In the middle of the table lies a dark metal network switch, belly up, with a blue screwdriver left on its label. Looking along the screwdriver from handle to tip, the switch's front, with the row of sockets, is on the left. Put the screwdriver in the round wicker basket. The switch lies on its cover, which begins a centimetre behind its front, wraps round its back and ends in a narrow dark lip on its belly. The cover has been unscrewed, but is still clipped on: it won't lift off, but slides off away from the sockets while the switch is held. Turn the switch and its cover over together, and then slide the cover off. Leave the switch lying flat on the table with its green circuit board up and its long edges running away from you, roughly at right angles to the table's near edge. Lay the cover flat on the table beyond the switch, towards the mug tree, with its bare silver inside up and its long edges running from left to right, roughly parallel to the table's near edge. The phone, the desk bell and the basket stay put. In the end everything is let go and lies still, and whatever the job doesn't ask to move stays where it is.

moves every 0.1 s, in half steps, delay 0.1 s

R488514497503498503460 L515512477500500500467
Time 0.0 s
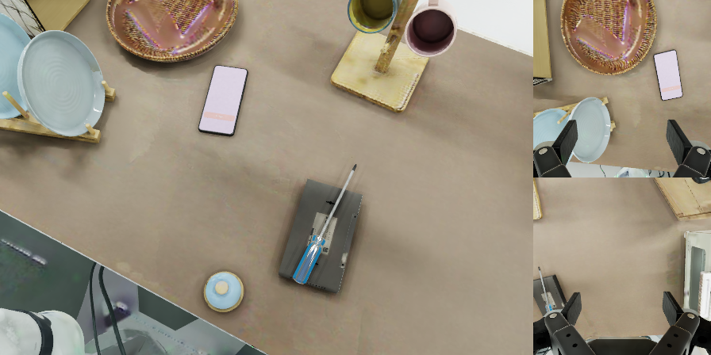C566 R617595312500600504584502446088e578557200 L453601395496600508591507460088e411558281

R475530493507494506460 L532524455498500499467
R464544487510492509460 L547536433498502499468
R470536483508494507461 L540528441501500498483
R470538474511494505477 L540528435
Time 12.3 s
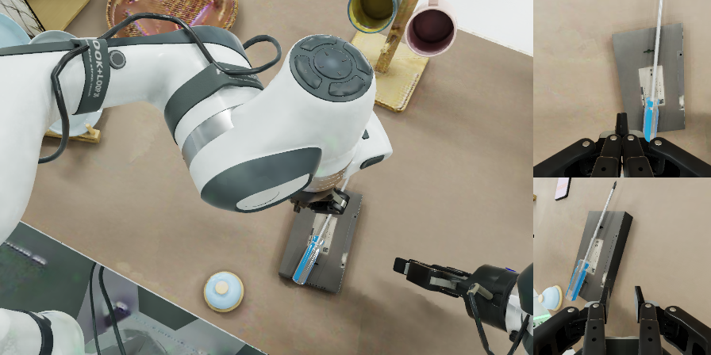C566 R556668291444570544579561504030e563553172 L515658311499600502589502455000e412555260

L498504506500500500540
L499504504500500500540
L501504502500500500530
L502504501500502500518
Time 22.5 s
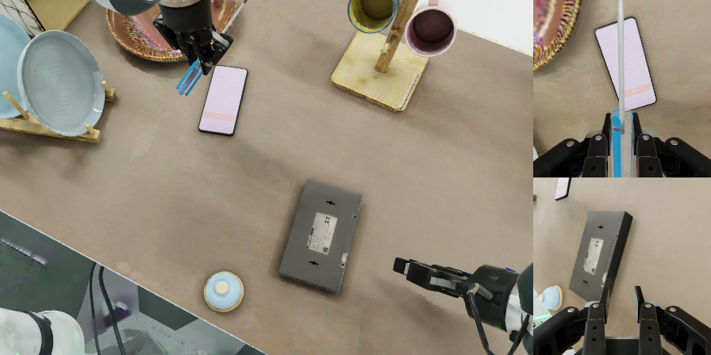C566 R556668291444570543579561504030e563553172 L474655376503600499589497454022e412557277

L454492584502500507490
L454494586502502507490
L446494597502502507490
L455492581502500507490
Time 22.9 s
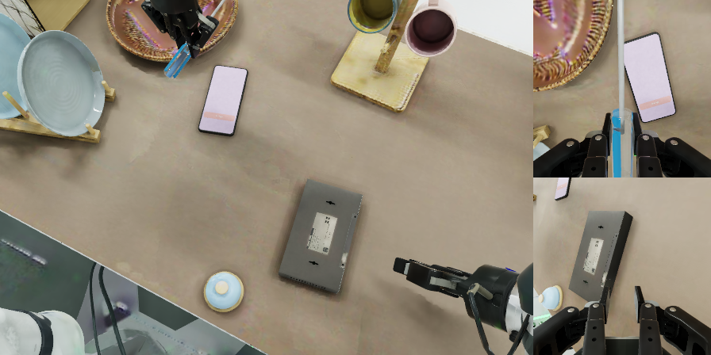C566 R556668291444570543579561504030e563553172 L468656385503600499588497454022e413558282

L454492584
L454492586
L446494597
L456492579
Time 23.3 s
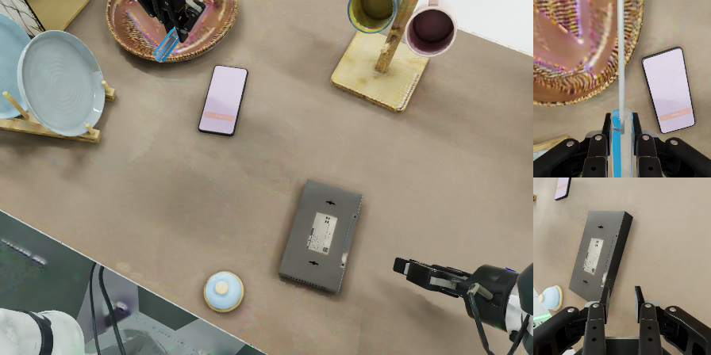C566 R556668291444570543579561504030e563553172 L462657395502600499589498454022e415560288

L455496583
L454496586
L449498595
L458496577
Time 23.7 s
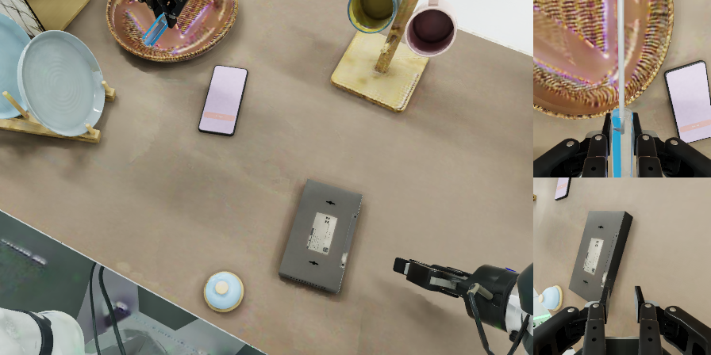C566 R556668291444570543579561504030e563553172 L455658406501600500588499453022e416563295

L458510577
L463524577
L460530578
L468524566
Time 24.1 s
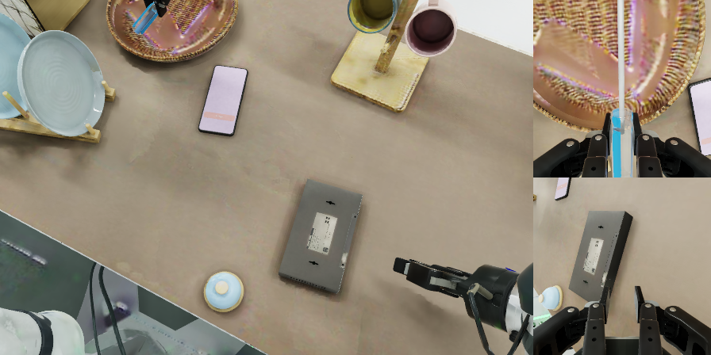C566 R556668291444570543579561504030e563553172 L449662414500600500588500453022e417567302

L481530551
L491530537
L498530529
L498526527
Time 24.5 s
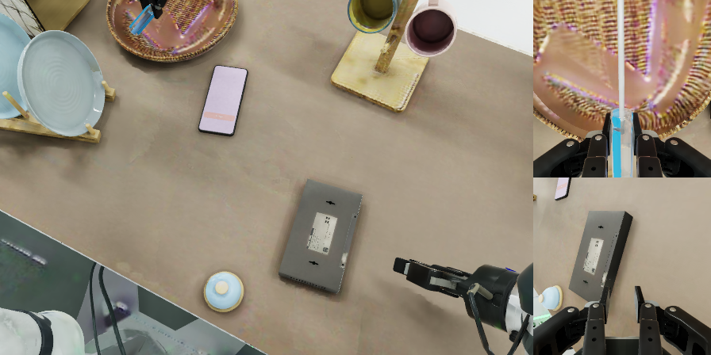C566 R556668291444570543579561504030e563553172 L447668417499600498588500453022e417570306

L498520527
L497516524
L498512522
L496512520
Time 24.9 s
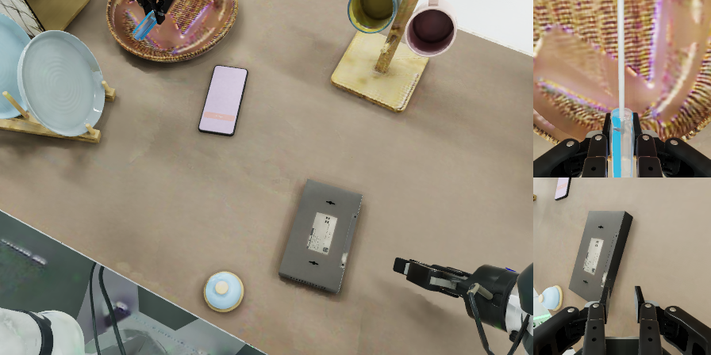C566 R556668291444570543579561504030e563553172 L447672418499600498588500453022e418572308

L496512520
L495512517
L495508517
L495502515
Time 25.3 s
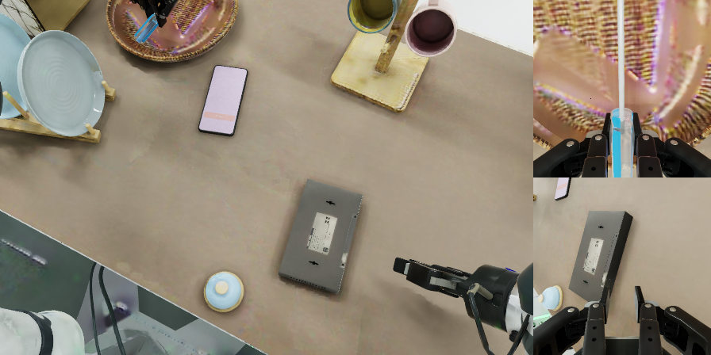C566 R556668291444570543579561504030e563553172 L447675419499600498588500453022e419572309

L495496515
L495494515
L495494515
L495494515
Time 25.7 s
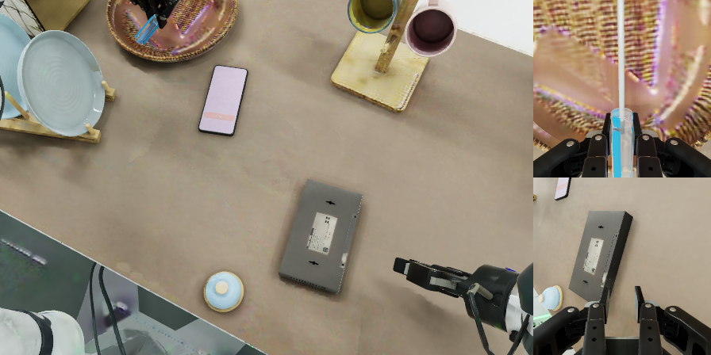C566 R556668291444570543579561504030e563553172 L447676419499600498588500453022e419573309

L497494512
L498494508
L501496504
L504496501
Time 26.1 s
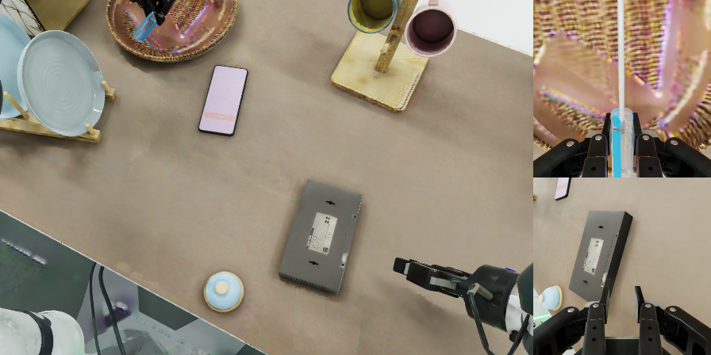C566 R556668291444570543579561504030e563553172 L446675421499600500589500454022e418573310

L504496501
L502496501
hold
hold
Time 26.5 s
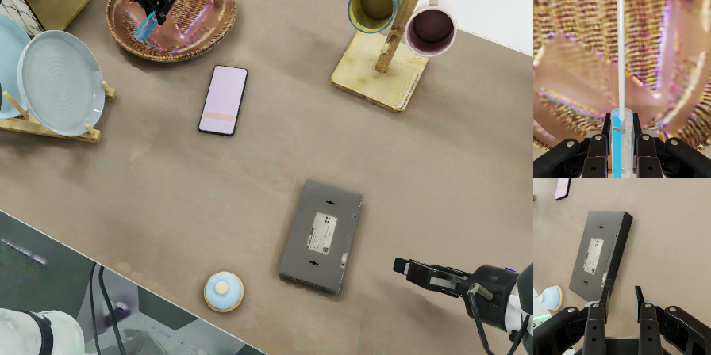C566 R556668291444570543579561504030e563553172 L447675421500600500589500454022e418573310

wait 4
L501506498
L501512498
L501516498
L499522498
L499526498
L498528499
L500530500
L500530500
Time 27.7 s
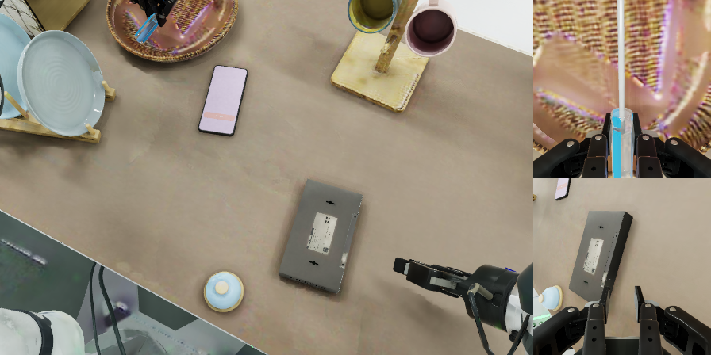C566 R556668291444570543579561504030e563553172 L446677421500600499589500454022e418573310

L500528500
L500530500
L500530500
L500528500
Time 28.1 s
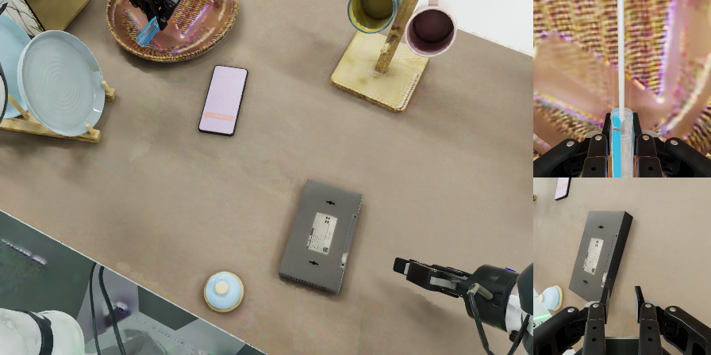C566 R556668291444570543579561504030e563553172 L446679421499600499589500454022e419574311

L500528500
L500530500
L500528500
L500524500
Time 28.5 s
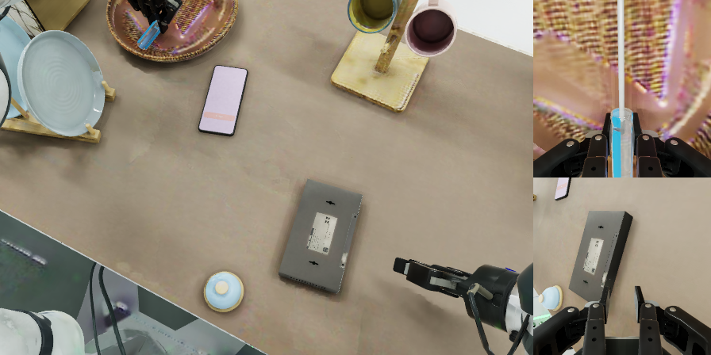C566 R556668291444570543579561504030e563553172 L446682421499600499589500454022e419575312

L500518500
L500514500
L500512500
L501510498
